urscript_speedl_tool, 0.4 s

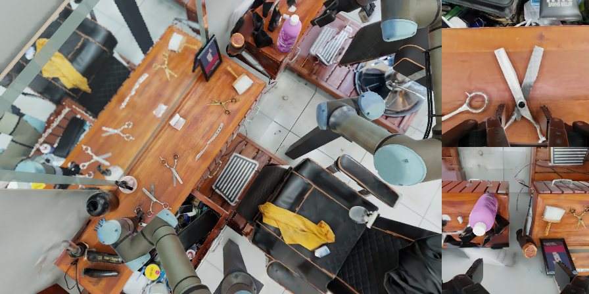R 341 791 624, -40 88 26, -58 -2 -82, 87. L -376 1205 -122, 0 100 0, -59 0 -81, 45. Camera 1221, 0 98 19, 100 0 0

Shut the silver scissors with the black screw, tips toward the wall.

speedl(in_tool([0.000, 0.000, 0.000, 0.00, 0.00, 0.00]), a=5) # right
rq_move(0) # right
speedl(in_tool([-0.001, 0.000, 0.006, 0.00, 0.00, 0.00]), a=5) # left
rq_move(125) # left
